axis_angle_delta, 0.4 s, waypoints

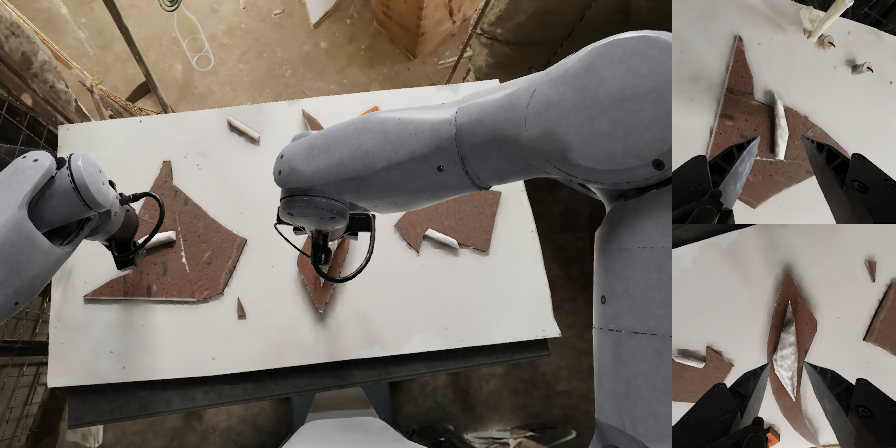R 326 3 82, -1 -2 -100, 16 99 -2, 41. L 347 319 47, -1 0 -100, 96 29 -1, 53. Camera 149 3 847, 24 -2 -97, -6 -100 0

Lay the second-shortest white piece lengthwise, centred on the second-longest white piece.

right position: -0.2 -0.1 -0.3; rotation: 0.36 0.18 -0.92 15.5; gripper: 4.1
left position: 0.0 0.0 0.0; rotation: -0.53 0.14 0.84 0.2; gripper: 5.4
